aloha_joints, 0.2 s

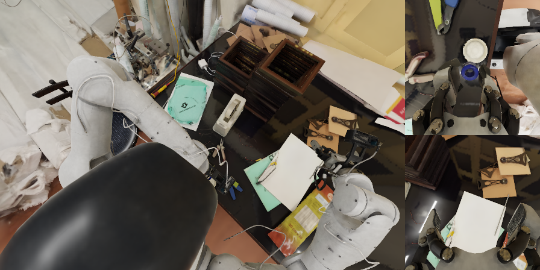R joints -28 -31 68 -99 -21 7 75, 560 -353 214, 78 21 -59, 26 -97 0, 120. L joints 134 75 -156 -125 -26 2 -40, 214 -59 62, -1 -34 -94, -100 4 0, 29. Camera 179 -47 786, 23 16 -96, 59 -81 1
[2.337, 1.312, -2.731, -2.177, -0.460, 0.041, -0.704, 0.24, -0.481, -0.535, 1.192, -1.733, -0.374, 0.120, 1.304, 1.00]

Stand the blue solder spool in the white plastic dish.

[2.314, 1.336, -2.728, -2.169, -0.478, 0.036, -0.682, 0.00, -0.481, -0.535, 1.192, -1.733, -0.374, 0.120, 1.304, 1.00]
